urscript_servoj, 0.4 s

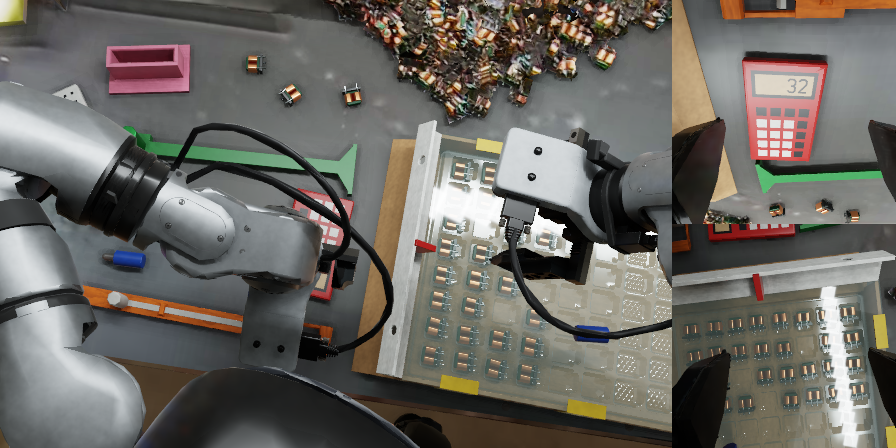R joints -90 -52 74 9 39 26 66, 300 -47 142, -11 48 -87, 98 20 -1, 79. L joints -83 68 -94 -46 22 17 -72, 182 105 67, 9 3 -100, -29 96 0, 79. Camera 100 17 724, 20 11 -97, 47 -88 0
servoj([-1.5629, -0.9118, 1.2984, 0.1567, 0.6881, 0.4575, 1.1498]) # right
rq_move(3) # right
servoj([-1.4399, 1.1891, -1.6411, -0.8077, 0.3905, 0.2938, -1.2584]) # left
rq_move(2) # left

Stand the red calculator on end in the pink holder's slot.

rq_move(0) # right
servoj([-1.4608, 1.1465, -1.6458, -0.8353, 0.4343, 0.3138, -1.2887]) # left
rq_move(0) # left
